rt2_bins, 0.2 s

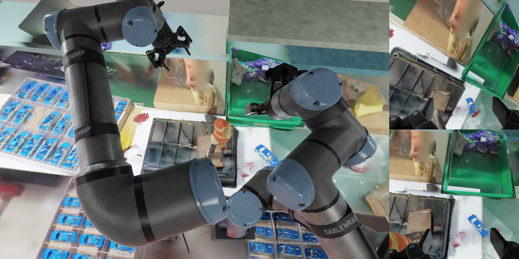R 265 -229 404, 46 -2 -89, 1 -100 2, 88. L 451 58 446, 15 -36 -92, 41 -82 39, 88. Camera -136 -4 966, 51 0 -86, 1 -100 0

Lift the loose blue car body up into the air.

0 128 128 128 128 128 128 0 131 91 125 126 158 143 0
